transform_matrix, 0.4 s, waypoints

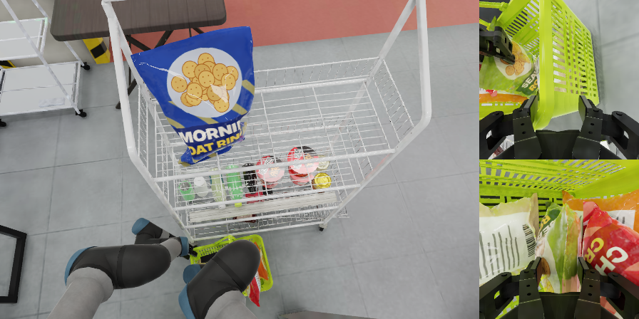R 280 13 172, 2 -51 -86, 5 -86 52, 42. L 384 192 162, -43 -63 -65, 0 72 -70, 50. Camera 152 1 1651, 42 -7 -91, -15 -99 1
right matrix: 0.999 0.046 0.024 0.280 0.052 -0.856 -0.515 0.013 -0.003 0.515 -0.857 0.172; gripper: 0.042
left matrix: -0.903 -0.003 -0.429 0.384 0.298 0.716 -0.631 0.192 0.309 -0.698 -0.646 0.162; gripper: 0.050

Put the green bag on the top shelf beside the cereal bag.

right matrix: 0.999 0.047 0.022 0.279 0.051 -0.855 -0.515 0.009 -0.006 0.516 -0.857 0.170; gripper: 0.043
left matrix: -0.903 -0.004 -0.429 0.384 0.297 0.715 -0.632 0.192 0.309 -0.699 -0.645 0.162
